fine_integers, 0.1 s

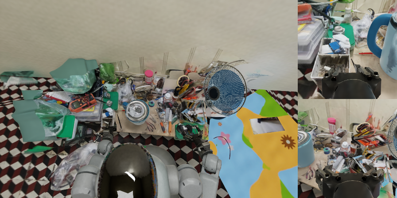R 301 -340 276, 79 20 -58, 25 -97 1, 97. L 403 248 95, 76 3 -65, 4 -100 0, 33. Camera 71 -43 1368, 39 -1 -92, -2 -100 1
30071,-33991,27647,-26765,-3481,-13851,9660,40287,24813,9505,-28373,-511,-13132,3276

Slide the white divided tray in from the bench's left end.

30071,-33991,27647,-26765,-3481,-13851,9660,40383,24753,9567,-28351,-497,-13158,2740
